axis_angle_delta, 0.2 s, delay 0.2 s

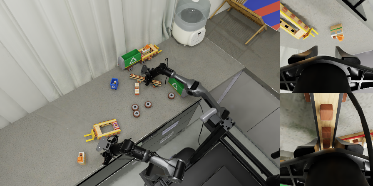R 568 -72 49, 39 32 -86, -59 81 3, 31. L 224 471 206, 54 39 -75, -58 81 0, 41. Camera -135 486 1302, 43 -30 -85, -58 -81 0

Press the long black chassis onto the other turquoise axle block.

right position: 0.3 -0.9 -0.1; rotation: -0.91 -0.34 -0.26 1.8; gripper: 0.0
left position: 0.0 0.0 0.0; rotation: -0.29 0.00 0.96 0.1
